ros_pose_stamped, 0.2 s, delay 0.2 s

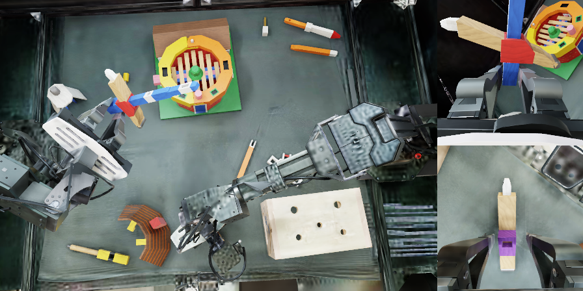R -194 -6 18, -19 -11 -98, -54 84 1, 44. L 28 149 295, 86 -20 -48, -50 -54 -67, 18. Camera -191 -26 901, 23 -2 -97, -5 -100 0
right_pose: {position: {x: -0.1941, y: -0.0063, z: 0.0182}, orientation: {x: 0.282, y: -0.953, z: 0.027, w: 0.106}}
right_gripper: {position: 0.0442}
left_pose: {position: {x: 0.0282, y: 0.1488, z: 0.2949}, orientation: {x: -0.733, y: 0.449, z: -0.485, w: 0.163}}
left_gripper: {position: 0.0184}

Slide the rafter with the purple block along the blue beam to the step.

right_pose: {position: {x: -0.1931, y: -0.0091, z: 0.0162}, orientation: {x: 0.279, y: -0.954, z: 0.030, w: 0.105}}
right_gripper: {position: 0.0446}
left_pose: {position: {x: 0.0283, y: 0.1487, z: 0.2952}, orientation: {x: -0.733, y: 0.448, z: -0.485, w: 0.162}}
left_gripper: {position: 0.0000}
